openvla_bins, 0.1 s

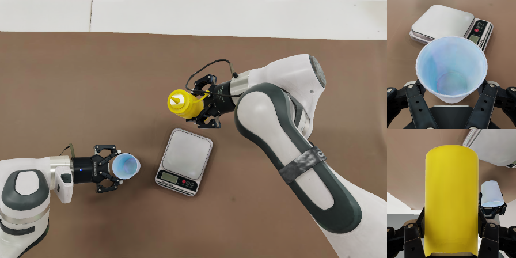R -13 -58 694, -73 15 67, 7 99 -14, 64. L -208 117 780, 81 0 58, 10 99 -14, 70. Camera 872, 2 -14 -99

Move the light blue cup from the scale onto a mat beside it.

128 128 128 128 128 128 71 128 129 133 128 128 128 87
